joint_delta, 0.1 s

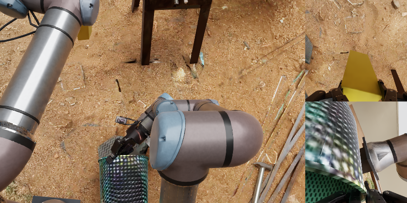R joints 97 -51 119 -85 -45 -58, 228 95 219, -75 63 -22, 5 38 92, 10. L joints 81 -71 80 -106 -103 65, 660 231 504, 9 -25 -96, 96 29 2, 60. Camera 152 16 1307, 28 -5 -96, 9 -99 8

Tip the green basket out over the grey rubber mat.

R500529462546500498490 L500500500500500500460
